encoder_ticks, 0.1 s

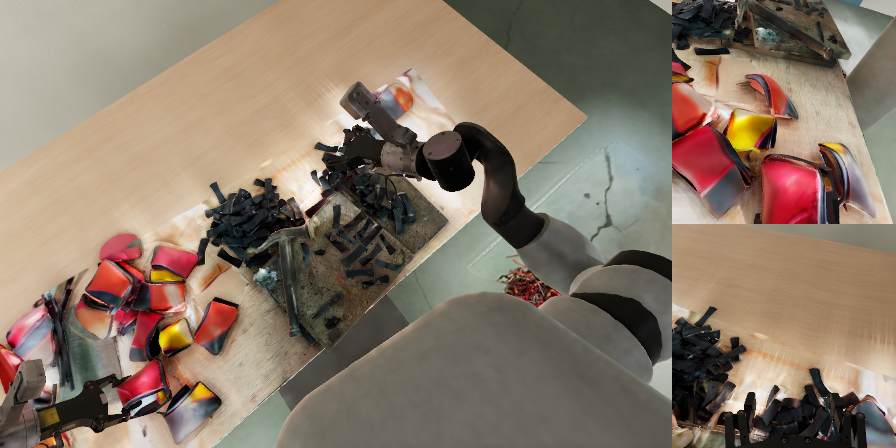R joints -11 31 0 -126 30 56 3, 446 -218 165, 76 27 -59, 35 -94 2, 71. L joints -67 71 106 -62 -51 -18 -79, 304 380 59, -16 -70 -69, -96 -6 29, 49. Camera 132 19 834, 26 -19 -95, -59 -81 0
1927,2406,2052,617,2392,2685,2077,71,1280,2858,3259,1338,1473,1840,1145,49

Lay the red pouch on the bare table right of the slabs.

1900,2513,2074,626,2418,2624,2181,71,1067,2919,3406,1216,1468,1897,1156,7
